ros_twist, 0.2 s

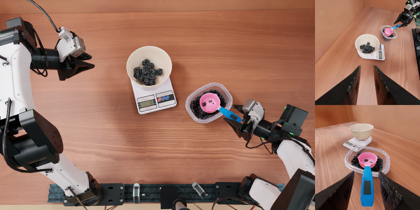R 257 -214 107, 58 70 -42, 76 -65 -2, 55. L 387 243 245, 25 -75 -62, -95 -32 0, 30. Camera 28 24 902, 31 2 -95, -1 -100 -2

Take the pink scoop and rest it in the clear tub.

right_twist: {linear: {x: 0.000, y: -0.003, z: 0.022}, angular: {x: -0.11, y: -0.22, z: 0.13}}
right_gripper: {position: 0.055}
left_twist: {linear: {x: 0.000, y: 0.000, z: 0.000}, angular: {x: 0.00, y: 0.00, z: 0.00}}
left_gripper: {position: 0.030}
